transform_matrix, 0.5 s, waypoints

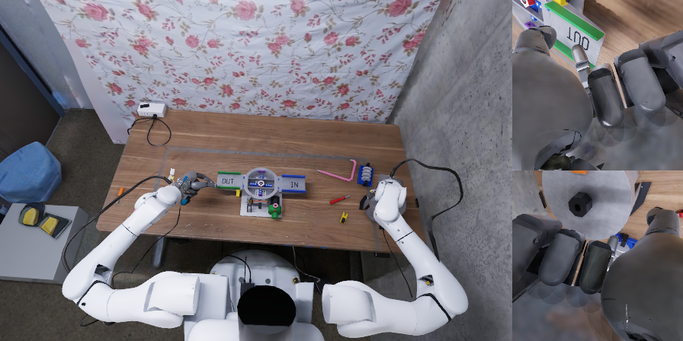R 472 -468 170, -20 -8 -98, -72 69 9, 46, tips -63 -136 230, -61 -195 232, -21 -142 134, -1 -145 130, 17 -145 120. L 476 205 169, -6 -78 -63, 64 46 -62, 22, tips -76 151 215, -74 182 215, -35 150 115, -15 151 116, 7 157 113. Camera -93 26 1264, 51 0 -86, 5 -100 2
right matrix: -0.667 -0.718 -0.197 0.472 -0.720 0.690 -0.078 -0.468 0.192 0.090 -0.977 0.170; gripper: 0.046; thumb: -0.063 -0.136 0.230; index: -0.061 -0.195 0.232; middle: -0.021 -0.142 0.134; ring: -0.001 -0.145 0.130; little: 0.017 -0.145 0.120
left matrix: -0.768 0.637 -0.057 0.476 0.436 0.456 -0.776 0.205 -0.469 -0.621 -0.628 0.169; gripper: 0.022; thumb: -0.076 0.151 0.215; index: -0.074 0.182 0.215; middle: -0.035 0.150 0.115; ring: -0.015 0.151 0.116; little: 0.007 0.157 0.113

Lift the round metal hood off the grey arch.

right matrix: -0.729 -0.656 -0.194 0.470 -0.632 0.755 -0.175 -0.521 0.261 -0.005 -0.965 0.171
left matrix: -0.768 0.638 -0.057 0.476 0.437 0.457 -0.775 0.204 -0.469 -0.620 -0.630 0.170; gripper: 0.025; thumb: -0.075 0.151 0.215
